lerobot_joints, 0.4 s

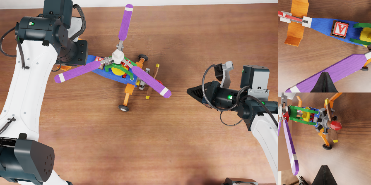R joints -5 75 42 -23 -52 26, 301 -140 173, 42 76 -49, 0 -54 -84, 0. L joints -8 103 105 -75 -1 0, 392 199 234, 28 -3 -96, -12 -99 -1, 0. Camera 24 20 904, 36 0 -93, -3 -100 -1
{"right_j1.pos": -5.2, "right_j2.pos": 74.5, "right_j3.pos": 42.3, "right_j4.pos": -22.5, "right_j5.pos": -52.4, "right_j6.pos": 26.3, "right_grip.pos": 0, "left_j1.pos": -7.6, "left_j2.pos": 103.3, "left_j3.pos": 105.2, "left_j4.pos": -75.1, "left_j5.pos": -0.6, "left_j6.pos": 0.0, "left_grip.pos": 0}

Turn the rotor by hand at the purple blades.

{"right_j1.pos": -5.2, "right_j2.pos": 74.5, "right_j3.pos": 42.3, "right_j4.pos": -22.5, "right_j5.pos": -52.4, "right_j6.pos": 26.3, "right_grip.pos": 0, "left_j1.pos": -7.2, "left_j2.pos": 104.2, "left_j3.pos": 104.7, "left_j4.pos": -74.7, "left_j5.pos": -0.5, "left_j6.pos": 0.3, "left_grip.pos": 0}
